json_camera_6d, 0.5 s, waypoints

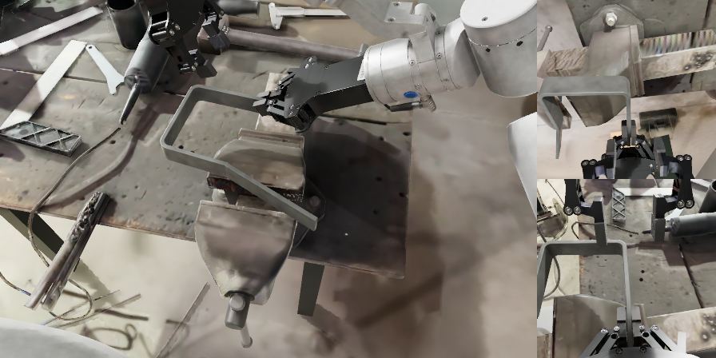R -1 -87 537, -78 10 61, 29 -82 50, 5. L -64 -138 498, 45 57 69, 28 -82 50, 38. Camera 626, -2 -52 -85
{"right": {"position": [-0.001, -0.087, 0.537], "rotation": [-0.551, -0.568, -0.612, 0.289, -0.817, 0.498], "gripper": 0.005}, "left": {"position": [-0.064, -0.138, 0.498], "rotation": [-0.848, 0.031, 0.529, 0.279, -0.823, 0.496], "gripper": 0.038}}

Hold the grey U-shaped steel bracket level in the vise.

{"right": {"position": [-0.003, -0.089, 0.534], "rotation": [-0.549, -0.564, -0.617, 0.286, -0.820, 0.495], "gripper": 0.000}, "left": {"position": [-0.061, -0.132, 0.504], "rotation": [-0.849, 0.029, 0.528, 0.281, -0.821, 0.497], "gripper": 0.036}}
